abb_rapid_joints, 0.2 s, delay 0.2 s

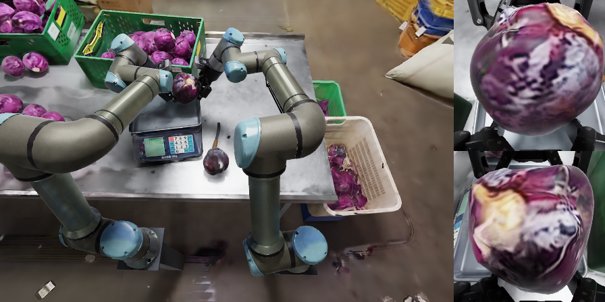R joints 102 -58 72 -106 -58 96, 643 109 204, -7 52 -85, 99 13 0, 74. L joints 80 -72 93 -121 -116 -110, 624 206 206, 6 -46 -89, -99 -13 0, 74. Camera -118 -44 1032, 48 1 -87, 3 -100 0
T_ROB_R: MoveAbsJ [101.6,-57.8,71.5,-106.2,-58.4,95.6], vmax, fine, tool0;
T_ROB_R: g_MoveTo 73.9;
T_ROB_L: MoveAbsJ [79.5,-72.4,93.4,-121.0,-115.8,-109.7], vmax, fine, tool0;
T_ROB_L: g_MoveTo 74.5;

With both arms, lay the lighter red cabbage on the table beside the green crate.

T_ROB_R: MoveAbsJ [99.4,-57.5,70.6,-104.4,-58.3,93.0], vmax, fine, tool0;
T_ROB_R: g_MoveTo 73.8;
T_ROB_L: MoveAbsJ [77.4,-70.5,91.2,-121.7,-115.4,-112.0], vmax, fine, tool0;
T_ROB_L: g_MoveTo 74.2;
